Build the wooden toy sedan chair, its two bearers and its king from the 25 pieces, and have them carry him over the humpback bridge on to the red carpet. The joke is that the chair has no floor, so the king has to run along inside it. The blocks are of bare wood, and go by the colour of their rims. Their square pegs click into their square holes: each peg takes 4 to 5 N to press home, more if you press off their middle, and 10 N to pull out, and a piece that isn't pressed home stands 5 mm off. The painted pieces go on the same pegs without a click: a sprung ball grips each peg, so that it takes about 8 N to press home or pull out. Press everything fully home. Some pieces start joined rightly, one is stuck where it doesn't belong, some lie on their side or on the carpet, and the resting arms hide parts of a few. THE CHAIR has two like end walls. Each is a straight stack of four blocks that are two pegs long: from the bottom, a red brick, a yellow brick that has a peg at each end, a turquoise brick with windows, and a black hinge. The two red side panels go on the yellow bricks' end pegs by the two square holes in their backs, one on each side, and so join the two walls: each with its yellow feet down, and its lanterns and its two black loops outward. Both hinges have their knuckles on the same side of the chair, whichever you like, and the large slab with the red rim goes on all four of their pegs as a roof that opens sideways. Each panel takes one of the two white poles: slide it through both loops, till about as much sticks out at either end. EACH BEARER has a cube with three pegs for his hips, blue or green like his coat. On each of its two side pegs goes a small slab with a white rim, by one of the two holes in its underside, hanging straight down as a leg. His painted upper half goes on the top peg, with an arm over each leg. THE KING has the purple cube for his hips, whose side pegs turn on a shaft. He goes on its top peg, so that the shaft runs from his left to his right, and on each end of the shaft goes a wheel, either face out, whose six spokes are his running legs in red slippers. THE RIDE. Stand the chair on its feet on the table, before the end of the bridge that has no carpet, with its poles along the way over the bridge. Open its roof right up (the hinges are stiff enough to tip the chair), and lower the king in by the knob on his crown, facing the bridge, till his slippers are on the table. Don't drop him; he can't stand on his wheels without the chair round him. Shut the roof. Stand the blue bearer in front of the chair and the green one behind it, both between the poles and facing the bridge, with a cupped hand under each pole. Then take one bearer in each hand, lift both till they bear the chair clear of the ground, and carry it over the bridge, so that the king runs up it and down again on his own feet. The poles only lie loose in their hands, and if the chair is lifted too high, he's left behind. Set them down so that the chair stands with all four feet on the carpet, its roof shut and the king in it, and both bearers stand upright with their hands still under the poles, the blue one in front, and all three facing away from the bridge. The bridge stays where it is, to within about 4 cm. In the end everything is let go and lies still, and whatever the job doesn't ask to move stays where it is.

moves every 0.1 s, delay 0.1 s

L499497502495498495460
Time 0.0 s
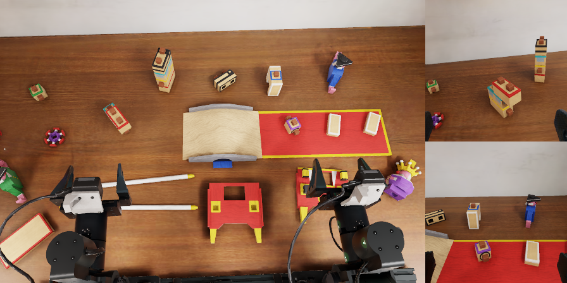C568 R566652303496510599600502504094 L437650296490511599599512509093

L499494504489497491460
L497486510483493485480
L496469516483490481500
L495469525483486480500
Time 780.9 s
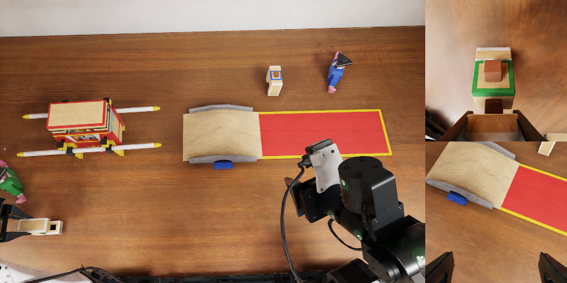C568 R544649294470574561591502542065 L391684269547588503495500600030

hold
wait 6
L498500500500499500490
hold
L498499500
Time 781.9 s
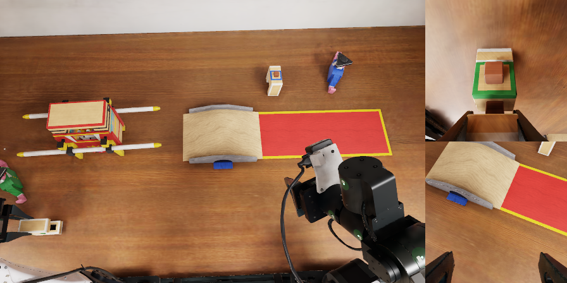C568 R544649294470574561591502542065 L391684268548588502495500600030

L498499500
L498499500
L498499500
L498499500
L498499500
L498499500
L498499501
L498499501
L499499501
L499499501
L499499501
L499499501
L499499501
L499499501
L499499501
L499499502
L498499502
L498499502
L498499502
L499499502
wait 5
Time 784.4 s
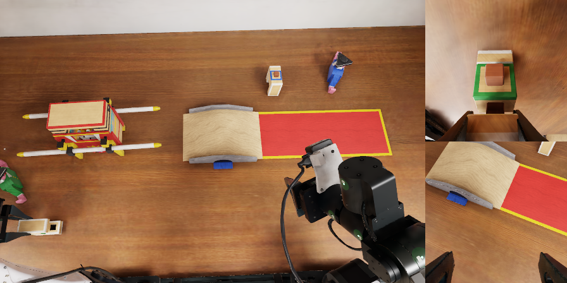C568 R544649294470574561591502542065 L391684268547588503494500600030

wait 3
L501500501501500498490
L502500501
L502500501
L503499500
L503499500
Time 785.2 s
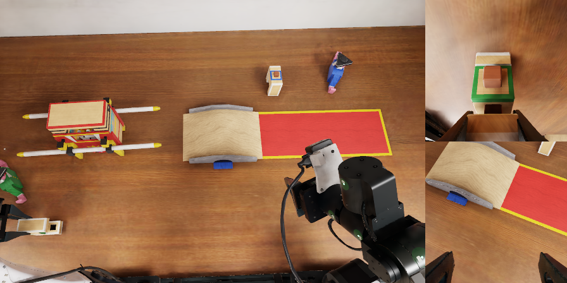C568 R544649294470574561591502542065 L391684269547588503494500600030

L502499500
L502499500
L502499500
L502499500
L502499500
L502499500
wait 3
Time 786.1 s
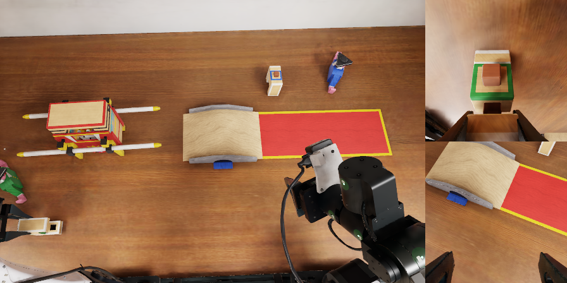C568 R544649294470574561591502542065 L391684269548588503494499600030

L501501499
L501502499
L501503499
L501503498
L501504498
L502505498
L501505498
L501506498
L502506498
L501505498
L502505498
L501505498
L501505498
L502505498
L501505498
L501505498
L501505498
L502505498
L501505498
L503505498
L503505498
L502497498
L501490498
L499482499
L497474500
L495473501
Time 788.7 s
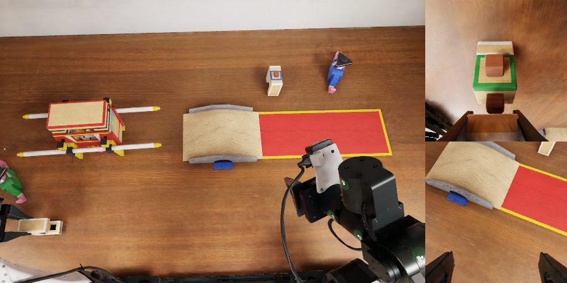C568 R544649294470574561591502542065 L392682268551586502494501600030

L496474501502500503490
L497482501502500504490
L496490501502500505490
L497495501502500505490
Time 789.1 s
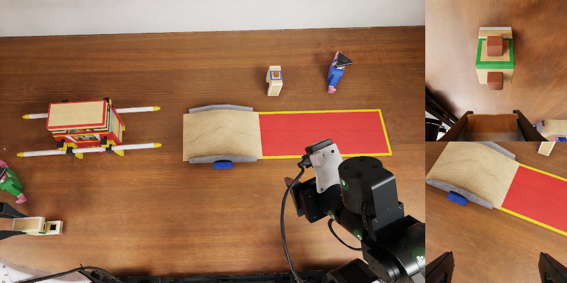C568 R544649294470574561591502542065 L392678268552585502494501600030

L497497501502500504490
L498496500502500504490
L499495500502500504490
L499495500502500503490
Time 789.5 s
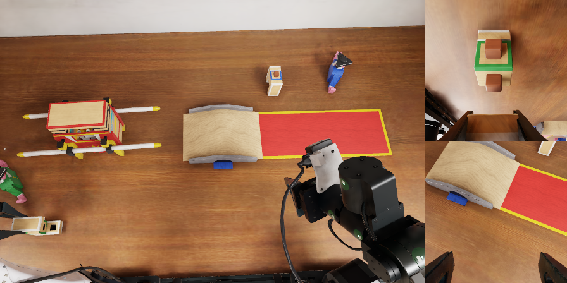C568 R544649294470574561591502542065 L391678269551586502494501600030

L500495499501500503490
L500495499501500503490
L500495499501500503490
L500495499501500503490
L500495499501500503490
L500495499
L501497499
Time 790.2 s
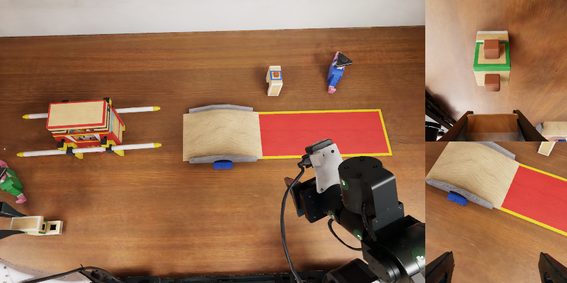C568 R544649294470574561591502542065 L391677269550587503495500600030

hold
L502501498
L502501498
L502501498
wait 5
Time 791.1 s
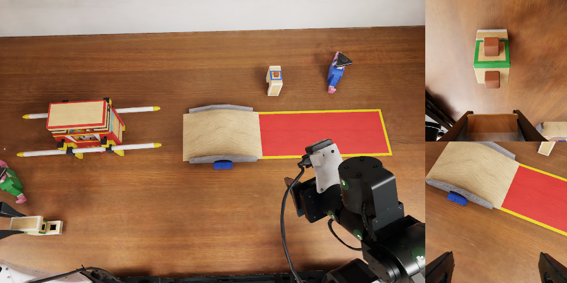C568 R544649294470574561591502542065 L391677269549587503495499600030

hold
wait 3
L500503500499500502490
L500505499499501503490
L501507499
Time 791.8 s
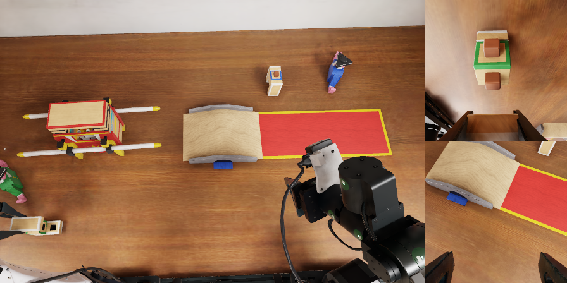C568 R544649294470574561591502542065 L391678269548588504495499600030

L501508499
L502506500
L502506500
L501507500
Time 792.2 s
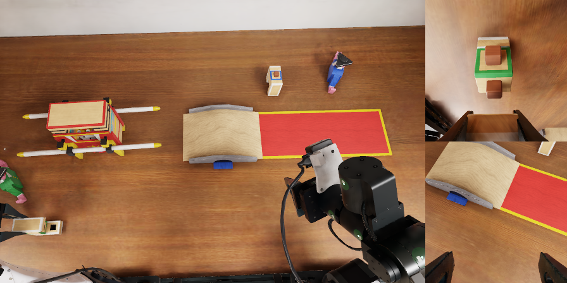C568 R544649294470574561591502542065 L391679268546589504495499600030

L501507500
L502507500
L502507500
L502508500
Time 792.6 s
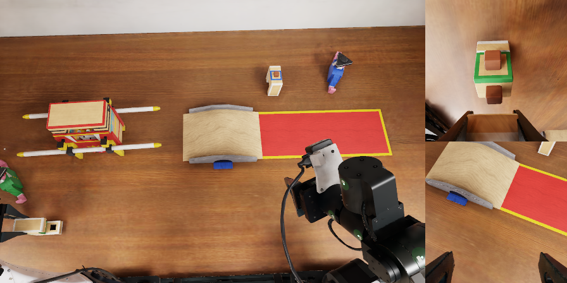C568 R544649294470574561591502542065 L391681268546589504495498600030

L502507500
L502506500
L502505500
L502505500
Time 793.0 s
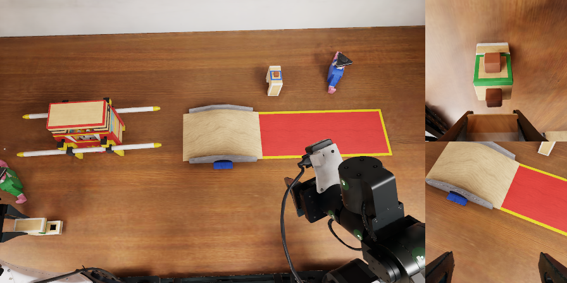C568 R544649294470574561591502542065 L391681268545589504495498600030

L502505500
L502505500
L502505500
L502505500
L502505500
L502505500
L501504500
L501502500
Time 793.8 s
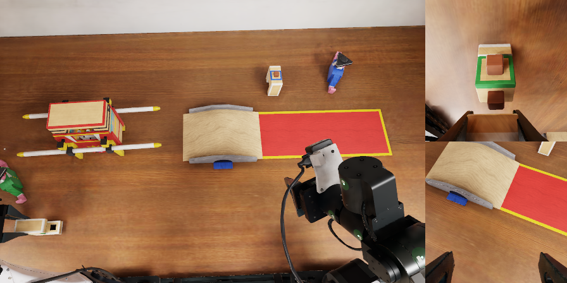C568 R544649294470574561591502542065 L391682268546589503495499600030

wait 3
L501502502
L502503503
L502504502
L502504501
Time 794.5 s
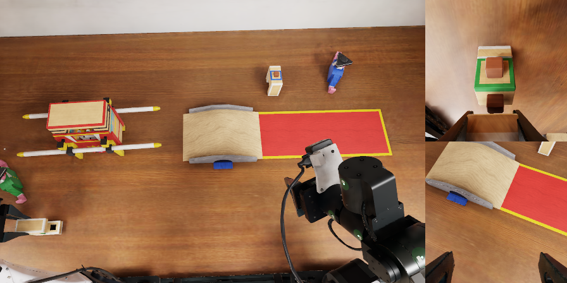C568 R544649294470574561591502542065 L391683268546589503495500600030

L502503501
L502503501
L502502501
L501501501
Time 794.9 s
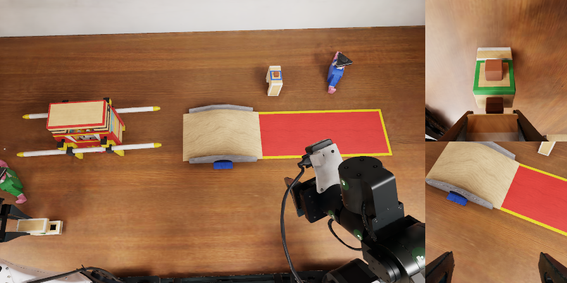C568 R544649294470574561591502542065 L391683268546589502495500600030

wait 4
L501502501
L501503501500499499490
L501504501
L501504500
L501504500
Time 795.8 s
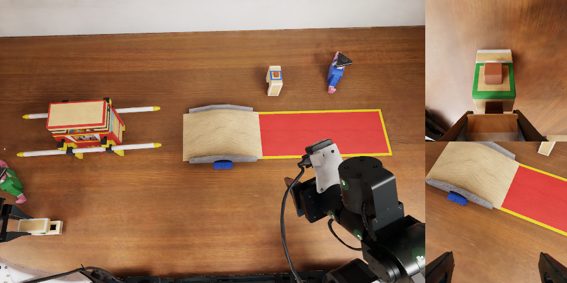C568 R544649294470574561591502542065 L391684269547588502495500600030

L501504500
L502505500
L502506500
L502505500
L502505500
L502505500
L502505500
L502505500
L502505499
L502505499
L502505499
L502505499
L502505499
L502505499
L501505499
L501505499
L501504499
L502502498500499498490
L501503498500501499490
L499505498501502500490
L499506496500501500490
L499508495499500501490
L500509494498501500490
L501510493498502500490
L501510494
L501510495499501500490
L501508498
L501506500500500499490
L500506500
L500506499
L500506499
L500506499
L499506499
L499506499
L499506499
L499506499
L499506499
L500506499
L500506499
L499506499
L499506499
L499499499
L499491499
L499482499
L497474500
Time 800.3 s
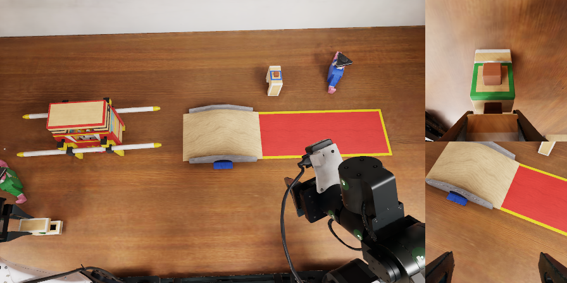C568 R544649294470574561591502542065 L392684268548588502494500600030

L493470502
L491470503503500504490
L492479503503500505490
L492486503503501506490
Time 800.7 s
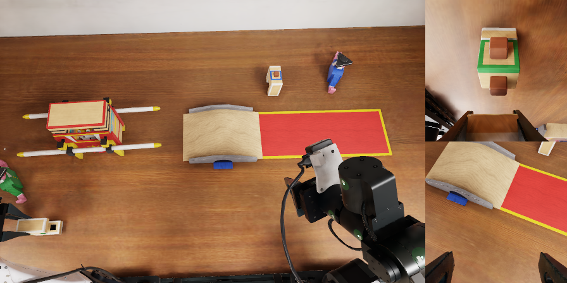C568 R544649294470574561591502542065 L393680268552586501494503600030

L492490503503501506490
L492492503503500506490
L492491503503500506490
L494490502503500505490
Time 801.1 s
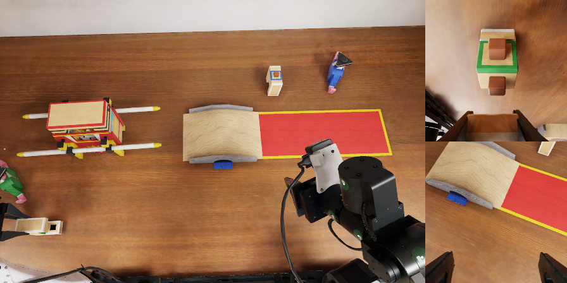C568 R544649294470574561591502542065 L393680268551586501494502600030

L495490502503500504490
L495490502503500504490
L495490502503500504490
L495490502503500504490
L495490502503500504490
L495490502503501504490
L496492502502501504490
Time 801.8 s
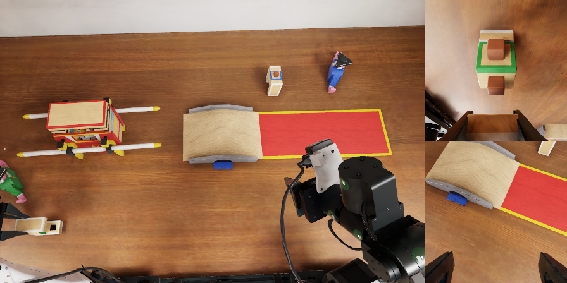C568 R544649294470574561591502542065 L392679268550587501494502600030

L496494502
L497496502
L497496501
L496496501
L496496501
L496496501
L496496501
L496496501
L497497501
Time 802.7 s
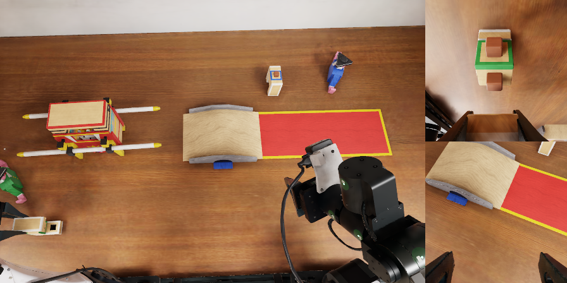C568 R544649294470574561591502542065 L392678269548588502494501600030

L499498500
L500498500
hold
hold
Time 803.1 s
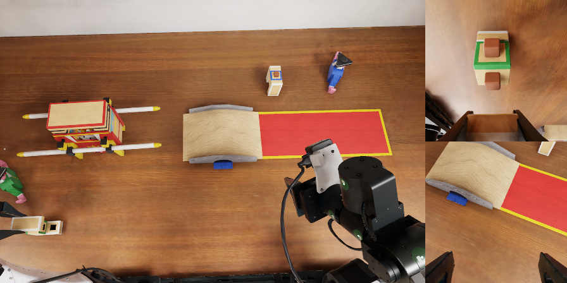C568 R544649294470574561591502542065 L391677269547588503495500600030

hold
L500502499
L501506499500500501490
L501509499
L502511498
L505512496
L507512496498500498490
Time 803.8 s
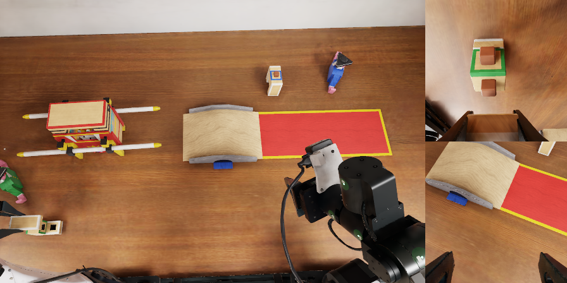C568 R544649294470574561591502542065 L390678270545589504495498600030

L507512496498500497490
L507512495498500497490
L507512495498500497490
L508512495497500497490
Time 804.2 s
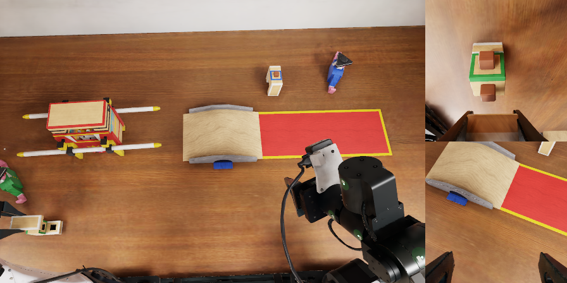C568 R544649294470574561591502542065 L390679270544590504495498600030

L508511495497500497490
L507510495497500496490
L507510495497500496490
L507510495498500497490
L507510496498500497490
L507510495497500496490
L507509495497500496490
L507509495497500496490
L507509496497500496490
L507509496498500496490
L507509495498500496490
L507509495497500496490
L507509496497500496490
L510512494497500495490
L512515493496500494490
L512515493496500494490
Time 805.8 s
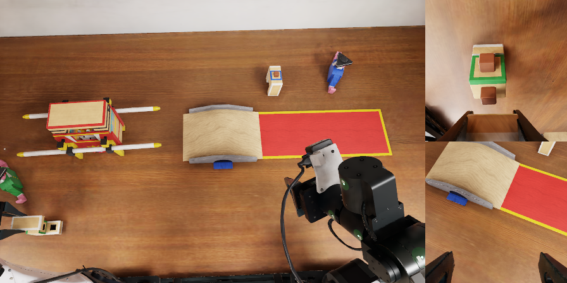C568 R544649294470574561591502542065 L390680269544590504495498600030

L510514494496500495490
L506510495497499496490
L504507497498499498490
L504507497498500497490
L504507497498500497490
L504507497498500498490
L504507497498500498490
L504507497498500497490
L504507497498500497490
L504507497498500498490
L504507497498500497490
L504507497498500497490
L504507497498500497490
L504507497498500497490
L504507497498500498490
L504507497498500498490
L504507497498500497490
L504507497498499497490
L504507498498499497490
L504507498498500497490
L504507498498500497490
L504507497498500497490
L504507497498499498490
L504507497498499498490
L506510496498499496490
L507512495497499495490
L508512496497499495490
L508514496497499495490
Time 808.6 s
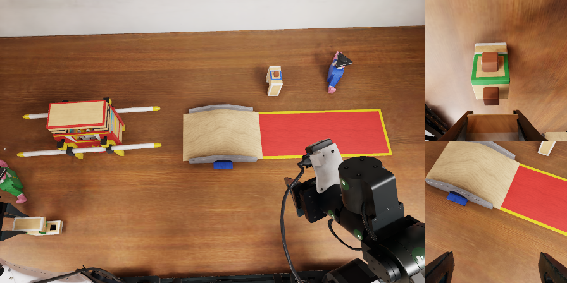C568 R544649294470574561591502542065 L390681269545589503495499600030

L507514496497499496490
L506513497498499496490
L507511497498500496490
L507510497498500497490
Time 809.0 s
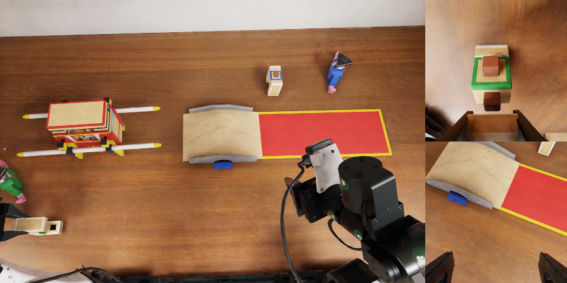C568 R544649294470574561591502542065 L391682269546589503495499600030

L506509497498499497490
L506509496498499497490
L506508496498499497490
L506508497498499497490
L506508497498499497490
L506508497498499497490
L506508497498500497490
L506508497498500497490
L506508497498499497490
L506508497498499497490
L506508497498499497490
L506508497498499497490
L506509496498499495490
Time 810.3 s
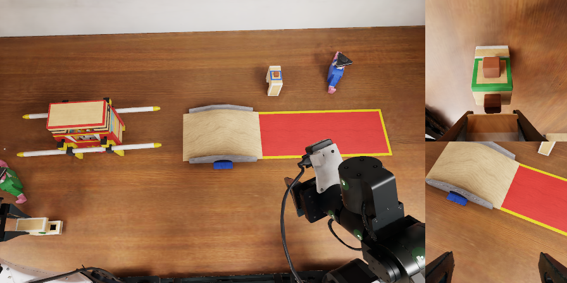C568 R544649294470574561591502542065 L391683269546589503495499600030

L505508496498499494490
L505508497498499495490
L504506498499499496490
L503504498499499497490
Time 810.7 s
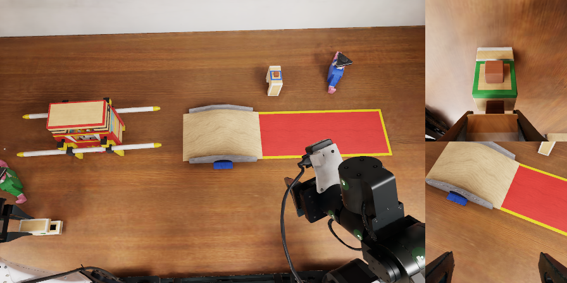C568 R544649294470574561591502542065 L392684268548588502495501600030

L503504498499499497490
L503504498499499497490
L503504498499499497490
L503504499499499497490
L503503499
L502503498
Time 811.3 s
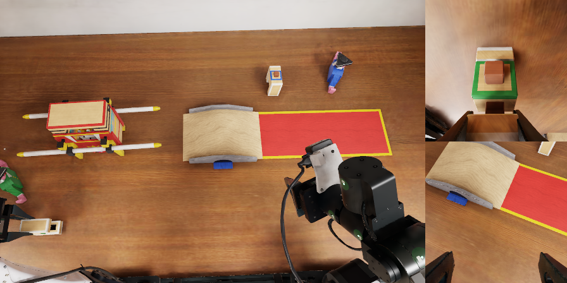C568 R544649294470574561591502542065 L392685268549587502495501600030

L502502498
L501501498
L501501498
L501501498
L501501498
L501501498
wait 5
L500507499
L499514498499501500490
L499514499
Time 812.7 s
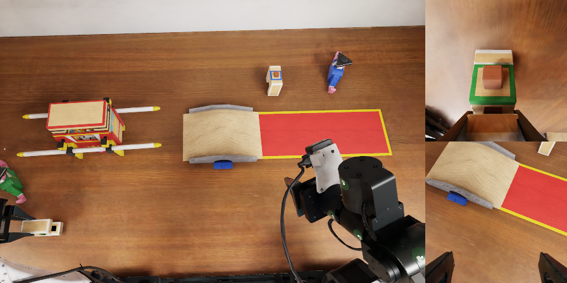C568 R544649294470574561591502542065 L392686268550586502494501600030

L499515498498501501490
L498517497498502501490
L497520496497502502490
L496523495497503502490
L496523495497503502490
L497523495496503502490
L497522495496502502490
L499517497497502501490
L501512498498501500490
L501511498
L501510499
L501510499
L501510499
L501510499
L501510499
L501510499
L501510499
L501510499
L501510499
L501510499
L501510499
L501510499
L501510499
L501510499
L500511498
L500512498
L499515497
L498519497497502501490
L497519497497502502490
L496519496497502502490
L497518495497502502490
L499518494496502501490
L499518496497502500490
L500517497497502500490
L499518498498502501490
L498518499
L496522496497503502490
L495526494496503503490
L495526494496503503490
L495526494496503502490
L495526494496503502490
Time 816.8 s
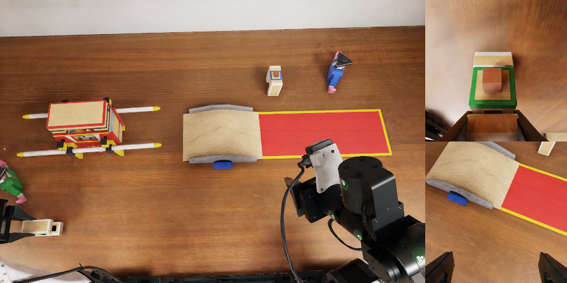C568 R544649294470574561591502542065 L392686268550586503494501600031

L498519496496502501490
L500513497497502500490
L501511498498501500490
L501509499
L501509499
L501509499
L501509499
L501509499
L501509499
L501509499
L501509499
L501509499
L501509499
L501509499
L501509499
L501509499
L501509499
L500511498
L500512498
L498516497497502501490
L497520496497502502490
L496520496497503502490
L496519496497503502490
L497519495496502502490
L498519494495502501490
L499519495496502501490
L499519496497502500490
L498519497498502501490
L497519498498503501490
L495525496497503502490
L493530493495503503490
L493530493495503503490
L494530493495503503490
L494530493495503503490
L497522495496503502490
L500514496497502500490
L501511497
L501508499498501499490
L501508499
L501509499
L500509499
L500509499
L500509499
L500509499
L500509499
L500509499
L500509499
L500509499
L500509499
L500509499
L500509499
L500511499
L499512498498502501490
L498516497497502501490
L497519496497502502490
L496519496497503502490
L496519496497503502490
L497519495496502502490
L498519494495502501490
L499519495496502501490
L499518496497502500490
L498518497497502501490
L497519498498503501490
L494526495496503503490
L492533493495504504490
L492533492494504504490
L493533492494504503490
L493532492494504503490
L496524494495503502490
L499516496497502500490
L500511497
L502508499498501499490
L501508499
L501508499
L500509499
L500509499
L500509499
L500509499
L500509499
L500509499
L500509499
L500509499
L500509499
L500509499
L500509499
L501507499
L502505498499500499490
L502505499499500499514
L502504499499500499509
L502505499499500499507
L500502500
hold
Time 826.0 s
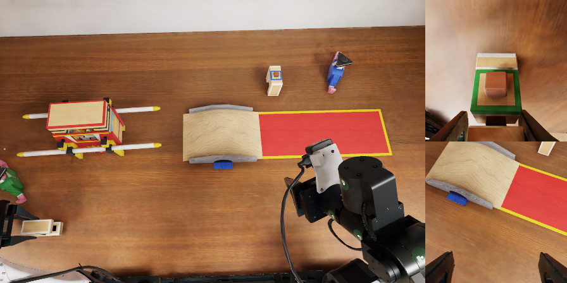C568 R544649294470574561591502542065 L393687268552586502494502600040

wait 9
L500498500
L500495500
L500494500
L499492500
L499492500
L499493501
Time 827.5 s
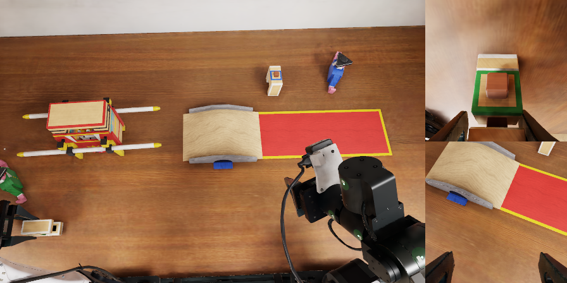C568 R544649294470574561591502542065 L393687267552586501494502600040

L498493501
L498493501
L498493501
L498493501
L498493501
L497494502
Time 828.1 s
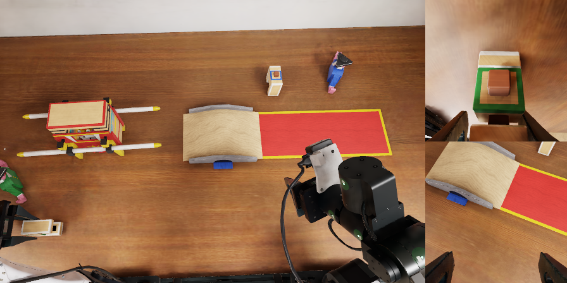C568 R544649294470574561591502542065 L394687267552585501494503600040

L496494502
L496495502
L495495503
L495495503501500503500
L495495503501500503500
L495495502501500503500
L495495503501500503500
L493492504502500504500
L491489505503500505500
L491489505503500505500
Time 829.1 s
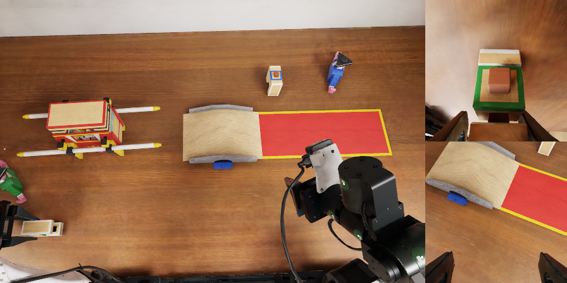C568 R544649294470574561591502542065 L394687267553585501494503600040

L492491505503500505500
L496496502502500502500
L499500501500500500500
hold
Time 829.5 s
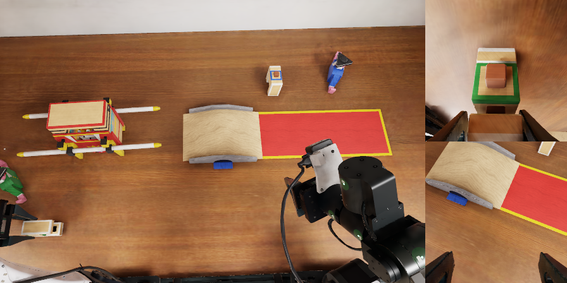C568 R544649294470574561591502542065 L393685267551586502493502600040

hold
hold
hold
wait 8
L500501500500500500460
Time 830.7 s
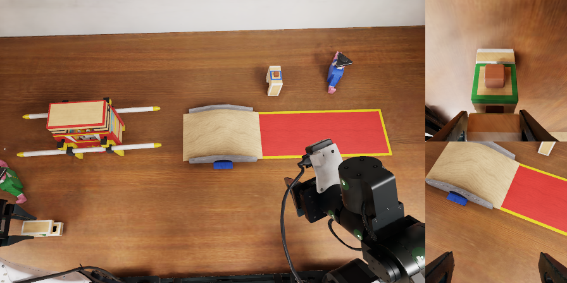C568 R544649294470574561591502542065 L393685268551586502493502600040

L500501500500500500460
L500501500500500500470
L500501500500500500470
L501501500500500500470
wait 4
L501502500
L501504500
L501505499
L501506499
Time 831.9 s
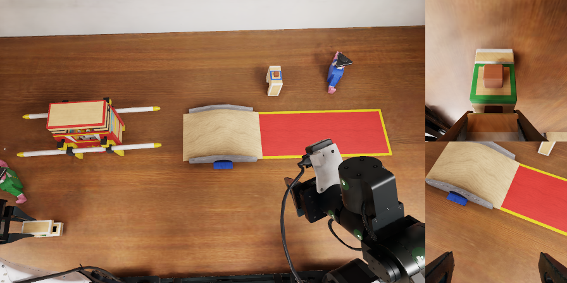C568 R544649294470574561591502542065 L392685268550586502493502600031

L502507499
L502507499
L503507499
L503507499
L503507499
L503507498
L502507498
L503506498
L503506499
L503506499
L503506499
L503506498
L503506498
L503506498
L503506498
L503506499
L503506499
L503506498500501499520
L503506498500500499520
L503505498500500498517
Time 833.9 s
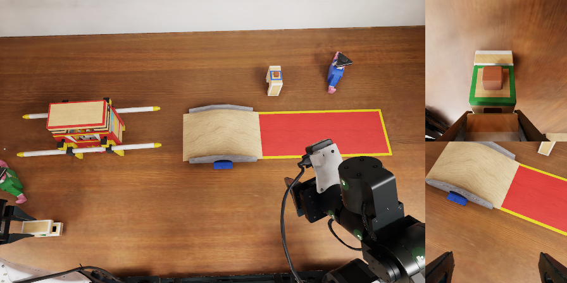C568 R544649294470574561591502542065 L392687268550587502493501600040

L504500498
L502498499
L502498499
L502497499
